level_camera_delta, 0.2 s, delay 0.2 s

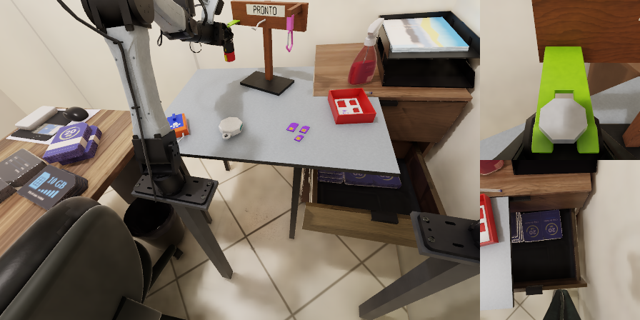R 488 109 395, 14 87 48, 96 0 -29, 0. L -87 257 858, 58 36 73, 78 1 -63, 40. Camera 438, -10 73 68, 99 14 0

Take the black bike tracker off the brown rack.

R500500500500500500500 L498500498500500500460
